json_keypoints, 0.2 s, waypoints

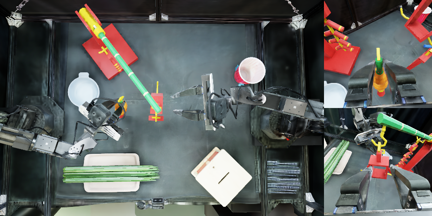R 49 -50 319, -5 95 -30, 96 13 26, 35. L 64 124 205, 68 -55 -48, -62 -79 3, 11. Camera -6 4 1005, 6 -2 -100, 0 -100 2
{"right": {"points": [55.7, -164.7, 354.6, 23.1, -54.0, 311.8, 75.9, -46.6, 326.4]}, "left": {"points": [-18.0, 189.8, 262.2, 54.6, 111.5, 205.4, 73.6, 135.9, 204.5]}}

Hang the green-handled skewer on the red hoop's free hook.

{"right": {"points": [56.3, -162.9, 354.8, 24.6, -51.9, 312.4, 76.5, -45.0, 326.1]}, "left": {"points": [-9.2, 184.0, 252.0, 70.3, 106.3, 205.6, 83.6, 121.2, 207.7]}}
